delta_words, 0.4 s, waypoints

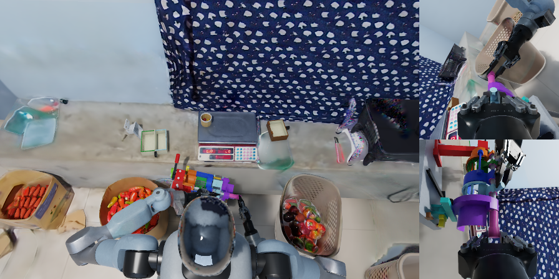R 154 1281 426, -29 -23 93, 14 -97 -20, 25. L 41 1247 422, 91 37 19, -24 83 -50, 18. Camera 1334, 0 85 52, 100 0 0

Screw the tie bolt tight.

R left 2 up 1 tipnear 11 ccw 2 tipleft 2 close 25 L down 1 near 1 tipaway 0 close 1
